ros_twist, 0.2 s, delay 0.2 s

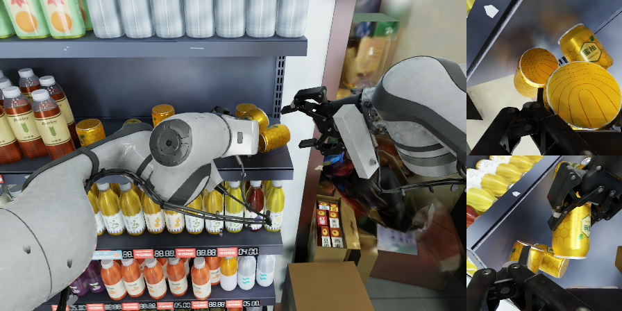R 482 -14 148, 35 80 -49, 2 51 86, 88. L 540 98 97, 89 -19 -42, 42 72 55, 65. Camera -108 2 474, 81 16 -57, 19 -98 0

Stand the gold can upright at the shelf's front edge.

right_twist: {linear: {x: 0.029, y: 0.018, z: 0.001}, angular: {x: 0.07, y: 0.09, z: 0.07}}
right_gripper: {position: 0.088}
left_twist: {linear: {x: -0.011, y: -0.015, z: 0.007}, angular: {x: 0.03, y: -0.05, z: -0.16}}
left_gripper: {position: 0.025}
